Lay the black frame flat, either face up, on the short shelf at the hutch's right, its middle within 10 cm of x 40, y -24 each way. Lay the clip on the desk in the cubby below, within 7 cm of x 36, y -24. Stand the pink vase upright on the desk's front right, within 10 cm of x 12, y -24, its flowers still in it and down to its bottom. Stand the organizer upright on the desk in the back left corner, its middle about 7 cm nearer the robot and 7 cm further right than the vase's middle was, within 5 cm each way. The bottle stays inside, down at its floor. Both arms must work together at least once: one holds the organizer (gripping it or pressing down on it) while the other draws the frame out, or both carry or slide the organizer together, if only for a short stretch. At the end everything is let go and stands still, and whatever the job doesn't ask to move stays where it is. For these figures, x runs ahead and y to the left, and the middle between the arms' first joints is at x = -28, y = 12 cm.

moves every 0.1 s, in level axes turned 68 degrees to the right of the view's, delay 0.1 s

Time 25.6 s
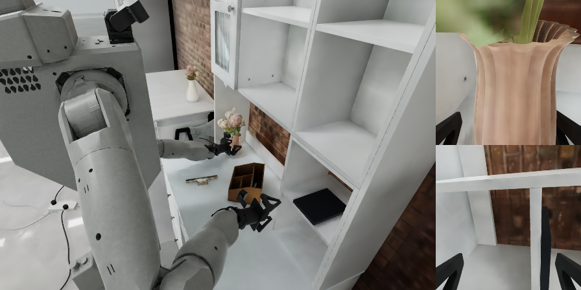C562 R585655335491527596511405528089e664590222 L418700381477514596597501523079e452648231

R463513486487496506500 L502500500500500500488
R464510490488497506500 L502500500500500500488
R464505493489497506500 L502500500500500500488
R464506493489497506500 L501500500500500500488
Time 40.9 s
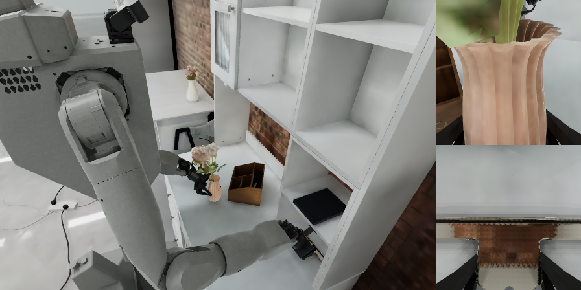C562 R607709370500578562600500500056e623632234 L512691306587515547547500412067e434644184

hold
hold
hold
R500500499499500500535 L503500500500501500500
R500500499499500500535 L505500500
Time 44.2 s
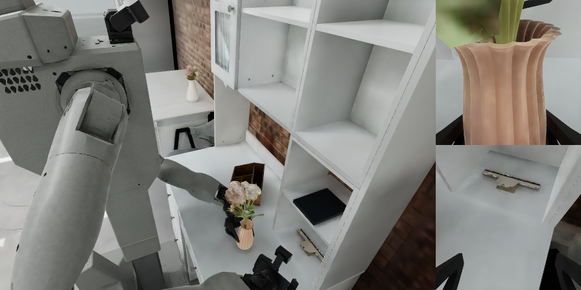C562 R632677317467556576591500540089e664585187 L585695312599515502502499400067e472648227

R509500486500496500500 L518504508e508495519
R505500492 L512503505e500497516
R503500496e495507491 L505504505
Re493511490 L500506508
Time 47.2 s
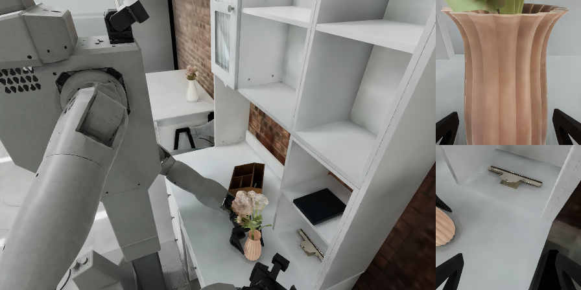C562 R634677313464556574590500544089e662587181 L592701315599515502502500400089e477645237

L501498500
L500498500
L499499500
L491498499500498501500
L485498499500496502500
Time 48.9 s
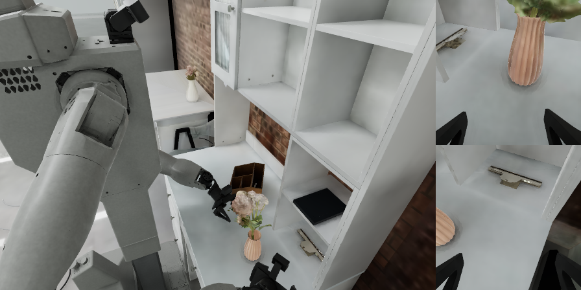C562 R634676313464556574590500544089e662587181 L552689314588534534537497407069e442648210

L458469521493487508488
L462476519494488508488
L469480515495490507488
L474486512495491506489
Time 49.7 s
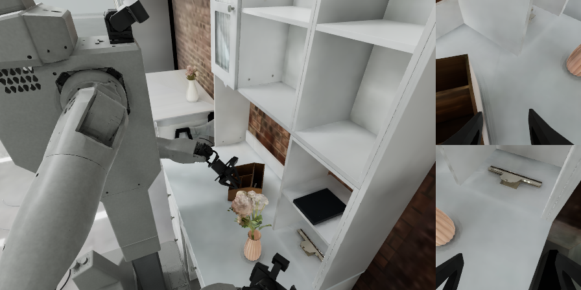C562 R634676313464556574590500544089e662587181 L524677331564556552565495425043e436647207

L474496521497490506500
L473498521496489506500
L476499523497490506500
L480499522499493505500
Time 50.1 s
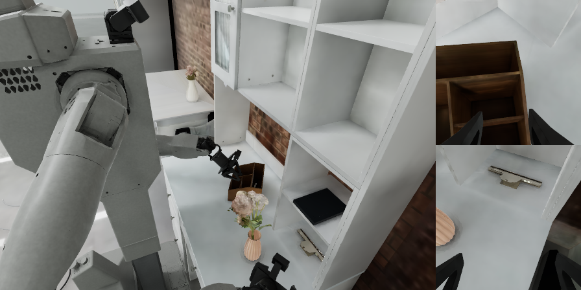C562 R634676313464556574590500544089e662587181 L512676339551564558576498435043e439648209

L485500518499495503500
L486503514498495503500
L488503511498496503500
L495502506
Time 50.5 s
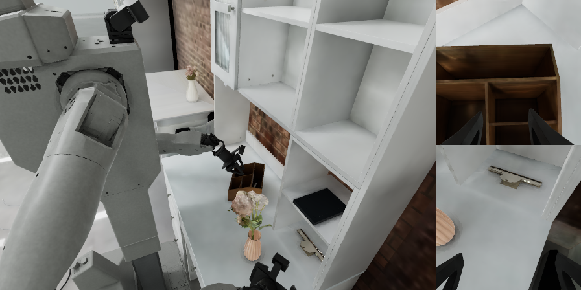C562 R634676313464556574590500544089e662587181 L507676345545567560580500440043e440648212

L496502506
L495504507
L495505507
L496503508500499501500
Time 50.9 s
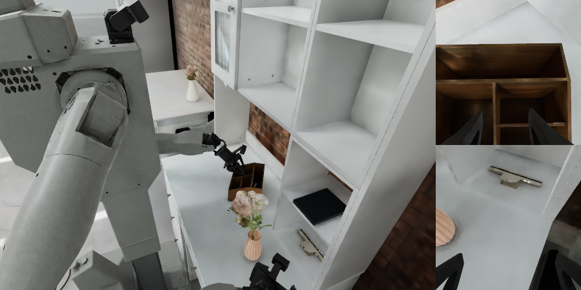C562 R634676313464556574590500544089e662587181 L506677347544567560581500441043e440648214

L496503507
L496504507
L497503505
L498501503
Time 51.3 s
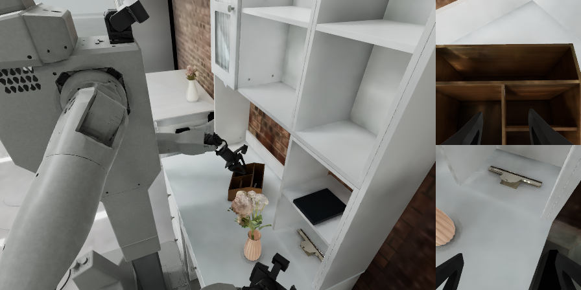C562 R634676313464556574590500544089e662587181 L504678349543567560581501442043e440648216

hold
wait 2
L500504503
L500508506
L503521509500499500500
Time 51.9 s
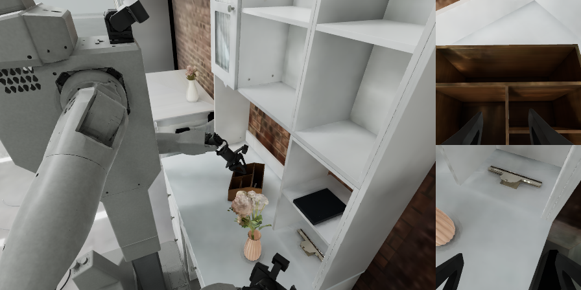C562 R634676313464556574590500544089e662587181 L504680351542567561581501442043e441648217

L506528511
L506523507
L505516504
L504512504
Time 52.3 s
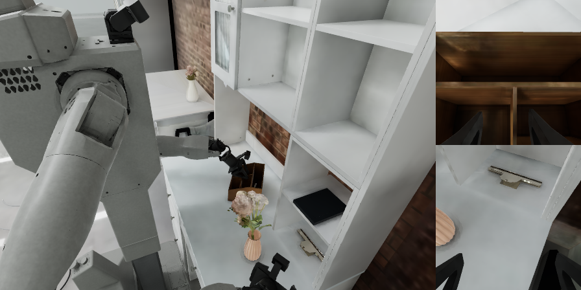C562 R634676313464556574590500544089e662587181 L505689354542567561582500442043e443648219

L504509504
L503507501
L502502500500500500460
L502500500500500500460
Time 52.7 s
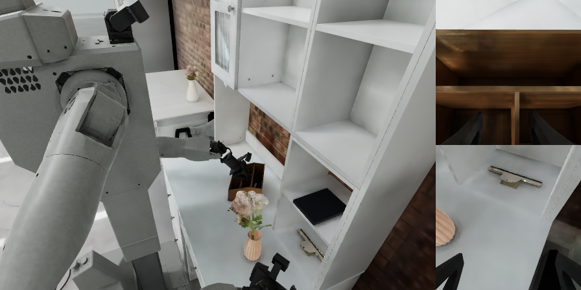C562 R634676313464556574590500544089e662587181 L505691355543567561582500442028e444648220

L502501499500500500472
L500501500500500501492
hold
hold
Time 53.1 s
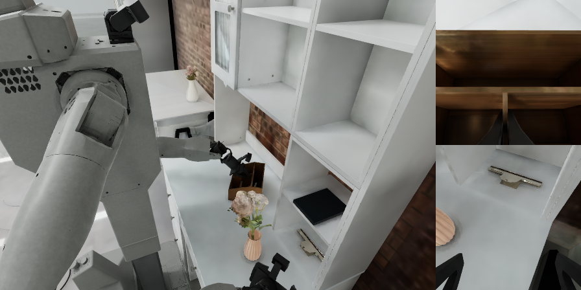C562 R634676313464556574590500544089e662587181 L506691355543567561582500442004e444648220

hold
L498495501
L496491501
L492482501
L491475500
L493475502
L498477505503500498497
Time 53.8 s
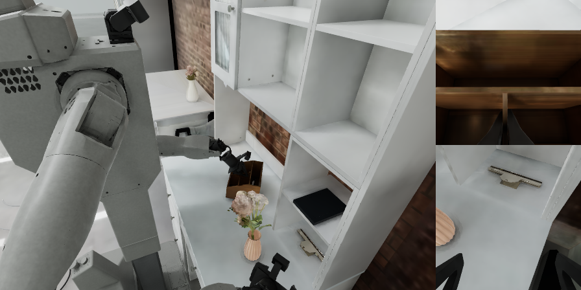C562 R634676313464556574590500544089e662587181 L502688354540570559582502443004e442648220

L502483504503501497497
L506486503503501497497
L506487503503501497497
L505487503502501497497
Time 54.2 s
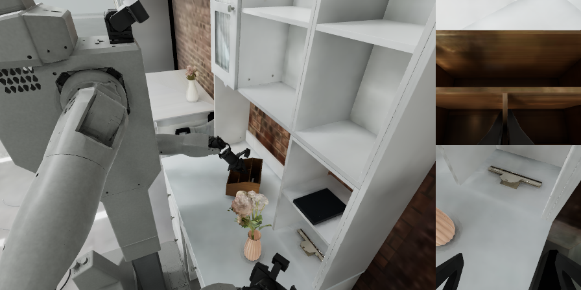C562 R634676313464556574590500544089e662587181 L501687354540570559582501443004e441648220

L506487504502501497497
L505486504503501498497
L504489504503501498497
L502493503
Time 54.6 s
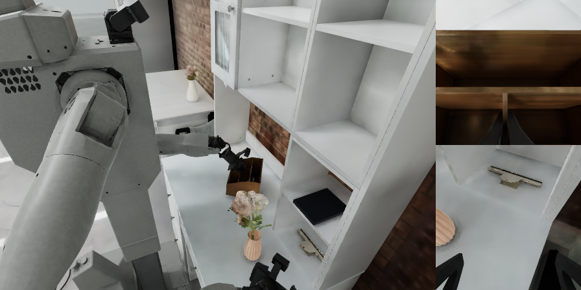C562 R634676313464556574590500544089e662587181 L502685354541568560582501443004e441648220

L500497502
L500499501
hold
hold
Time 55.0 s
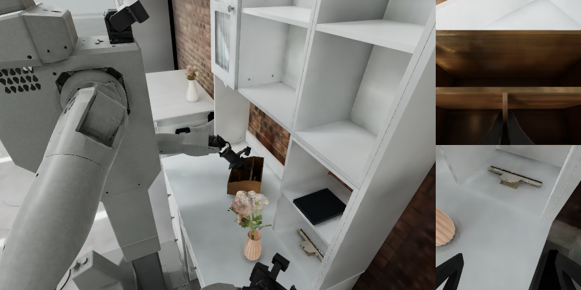C562 R634676313464556574590500544089e662587181 L502684355542568561582501443004e441648219

hold
L496500500500499500497
L492500501500497500497
L478500502500492500497
L468502501499489500497
L471503500499490501497
L472504499499490501497
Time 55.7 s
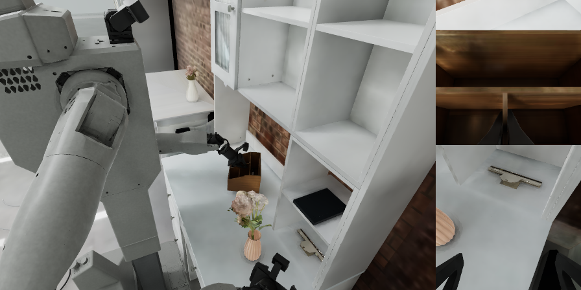C562 R634676313464556574590500544089e662587181 L491683357534568565588501453004e443648217

L470502500499489499497
L465502501500488499497
L463503501500488501497
L464503500499488501497
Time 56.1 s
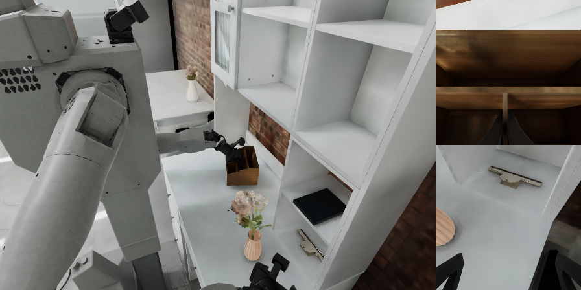C562 R634676313464556574590500544089e662587181 L477683358523567570595501468004e445649213

L467502500499488499497
L467501501500488499497
L465501501500487500497
L465502501500488500497
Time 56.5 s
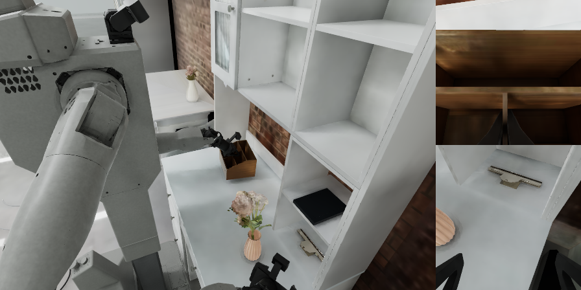C562 R634676313464556574590500544089e662587181 L462683359511567573599501485004e448649211

L466502502500490500497e500500500
L466503502499492500497
L466504502499494501497
L473503502500495502497
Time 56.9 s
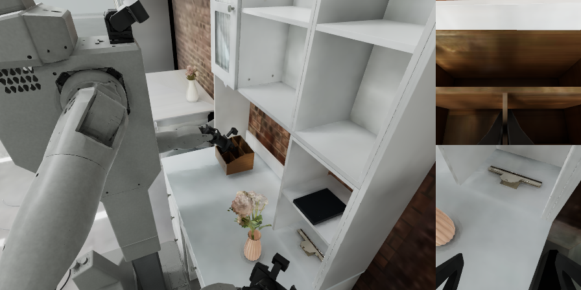C562 R634676313464556574590500544089e662587181 L450684360503568574600499497004e449650211

L478505502
L483508501
L484509501
L480507501
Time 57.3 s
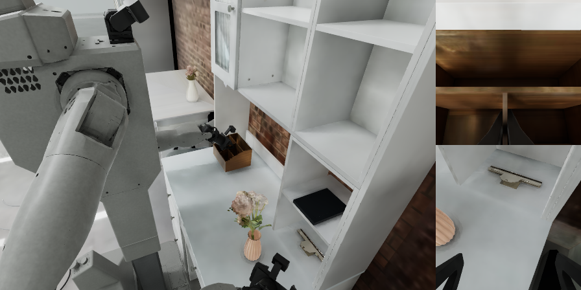C562 R634676313464556574590500544089e662587181 L443686361501568574600499499004e447649212

L484504501e485498502
L491505501e488498501
L495507501
L497510500
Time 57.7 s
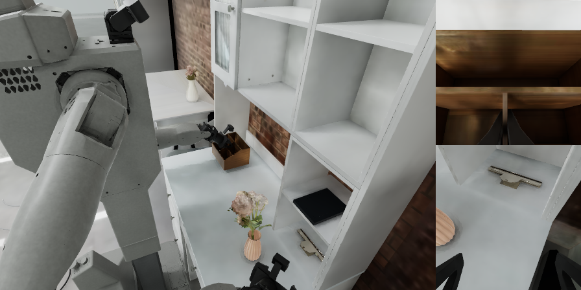C562 R634676313464556574590500544089e662587181 L438687361500567574600500500004e443649212

L498510499
L498509500
L498509500
L498506500
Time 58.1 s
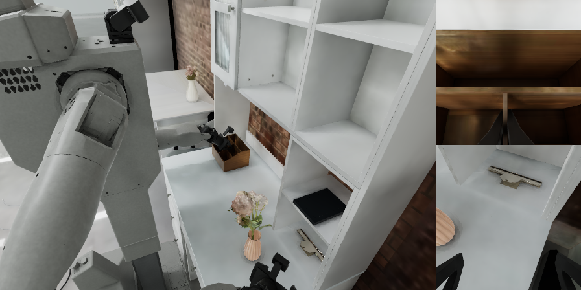C562 R634676313464556574590500544089e662587181 L438691361500567574600500500004e443649212

L499503500
hold
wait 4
L499501499499500500538
L499501499499500500538
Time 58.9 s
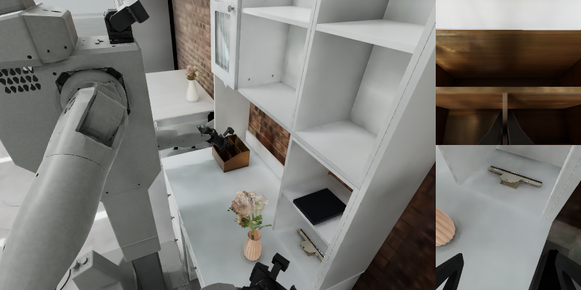C562 R634676313464556574590500544089e662587181 L438690362500567574600501499012e443649213

L499503498499500500529
L499508495498500500509
L500508495
L500505496
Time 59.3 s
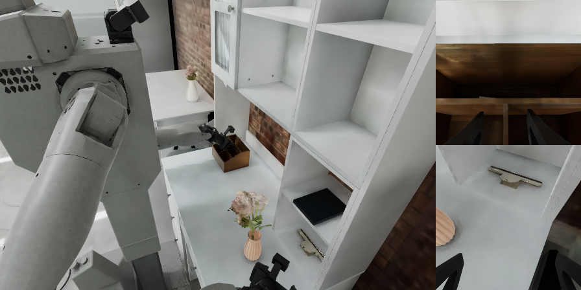C562 R634676313464556574590500544089e662587181 L438689363500566575600501499040e442649213

L500504497
L500500498
L500497498
L500482493
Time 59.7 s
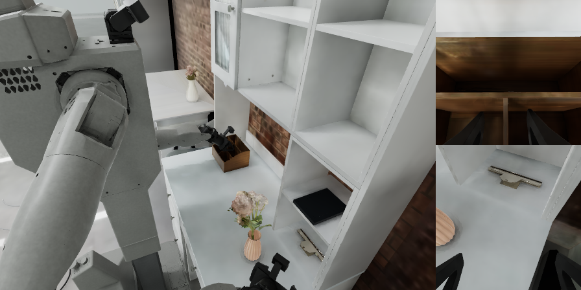C562 R634676313464556574590500544089e662587181 L438690362500567574600501499040e442649212

L500468488
L502456480
L504454473
L506458467
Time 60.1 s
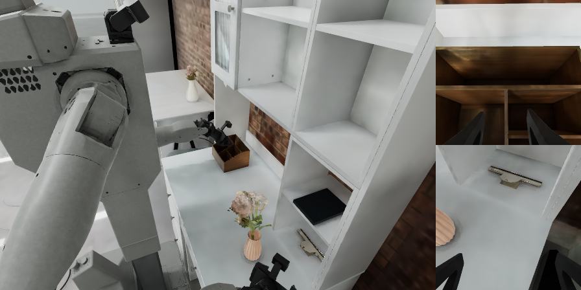C562 R634676313464556574590500544089e662587181 L439675355500567574600501499040e441648206

L507464466e493496470
L505477476e491496479
L502486485
L500495494
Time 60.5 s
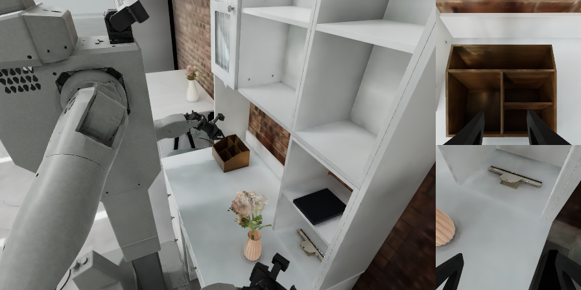C562 R634676313464556574590500544089e662587181 L440665345500567574600501499040e440647198

L501498498
hold
hold
hold
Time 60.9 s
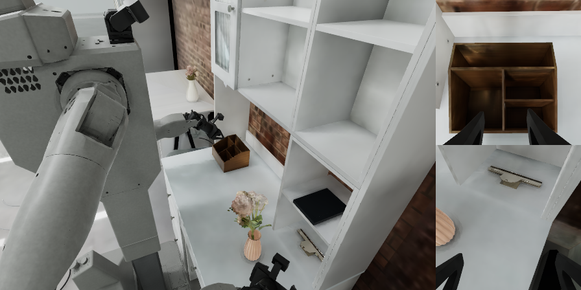C562 R634676313464556574590500544089e662587181 L440664344500567574600501499040e439647197

hold
hold
hold
hold
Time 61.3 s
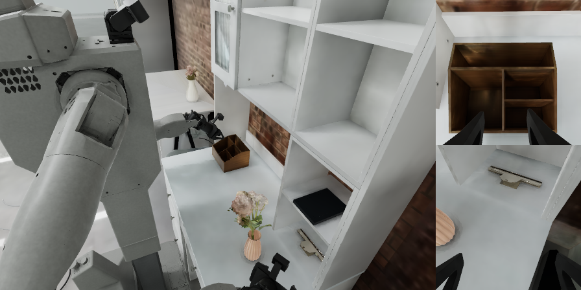C562 R634676313464556574590500544089e662587181 L440664344500567574600501499040e439647197

hold
hold
hold
hold
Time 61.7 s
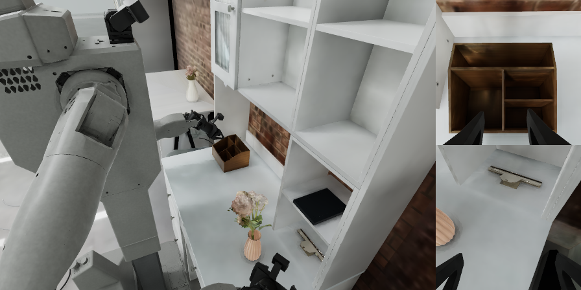C562 R634676313464556574590500544089e662587181 L440664344500567574600501499040e439647197

hold
hold
hold
hold
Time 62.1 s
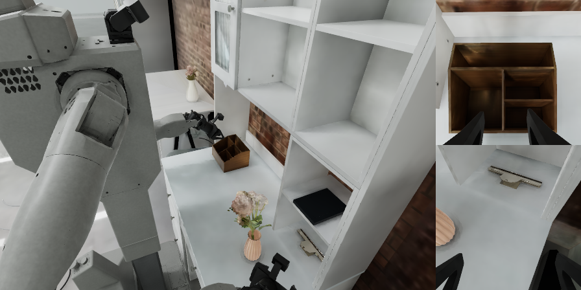C562 R634676313464556574590500544089e662587181 L440664344500567574600501499040e439647197

done
